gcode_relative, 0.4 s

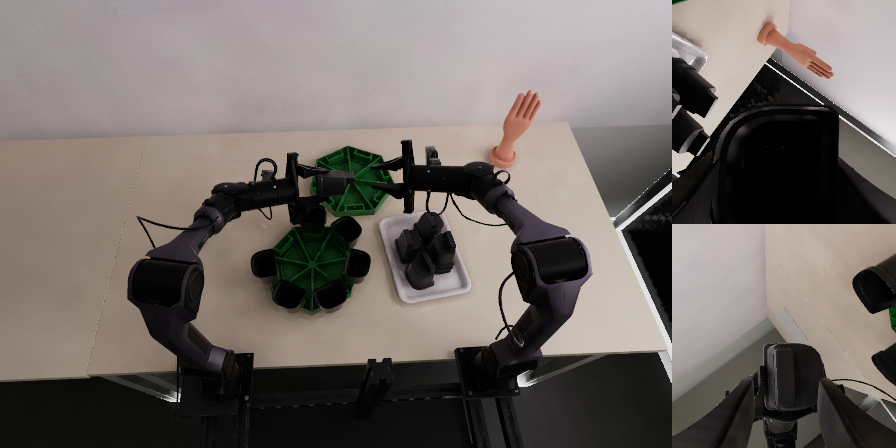R 382 -55 265, 30 90 -32, -60 -9 -80, 37. L 373 73 249, 38 -88 -28, 56 -2 83, 60. Camera -178 41 1010, 50 0 -86, -1 -100 -1

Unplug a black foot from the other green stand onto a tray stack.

T1 G91 G1 X7.0 Y9.7 Z-1.8 A0.8 B0.3 C-0.5 S38.0
T2 G91 G1 X2.7 Y-0.4 Z3.0 A-2.5 B1.5 C1.2 S46.2
